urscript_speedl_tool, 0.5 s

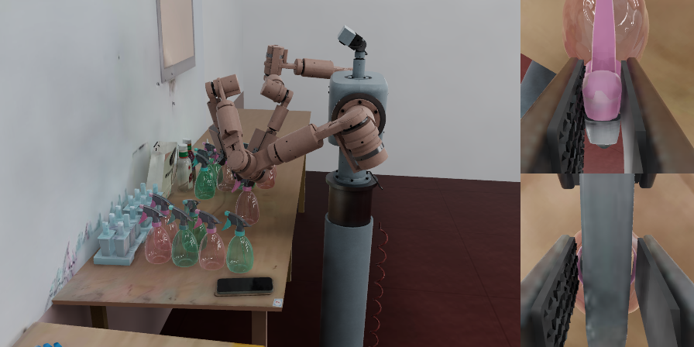R -41 649 1703, -42 87 -27, -53 0 84, 25. L -77 621 1681, 25 95 17, -54 0 84, 14. Camera 861, 0 34 94, 100 0 0

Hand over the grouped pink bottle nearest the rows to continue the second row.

speedl(in_tool([0.000, 0.001, 0.000, 0.00, 0.00, 0.00]), a=5) # right
rq_move(32) # right
speedl(in_tool([0.000, 0.000, 0.000, 0.00, 0.00, 0.00]), a=5) # left
rq_move(243) # left
